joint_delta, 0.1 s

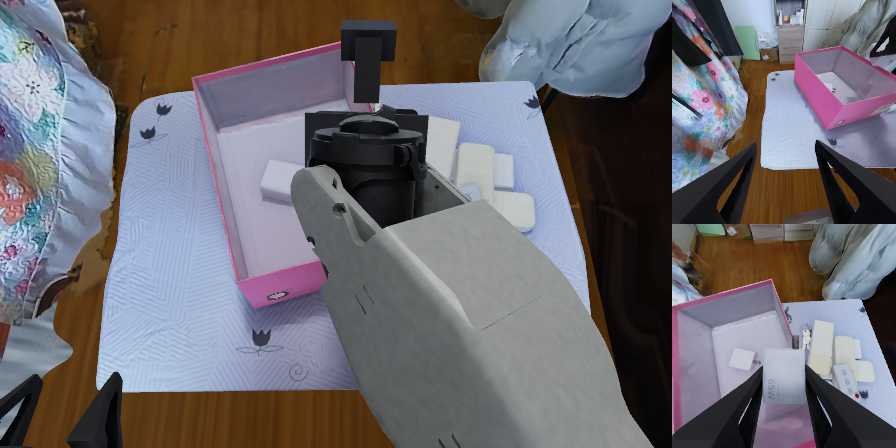R joints 0 -1 20 94 -33 -43 -45, 577 -88 156, 64 -14 -75, -20 -98 1, 45. L joints -33 31 -18 -114 24 9 -19, 378 196 150, 87 -14 -47, -15 -99 0, 68. Torso joints -172. Base. Camera 320 -25 551, 39 -5 -92, -16 -99 -1

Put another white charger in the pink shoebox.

R466521500446498502500455 L500500500500500500500502 B500500500
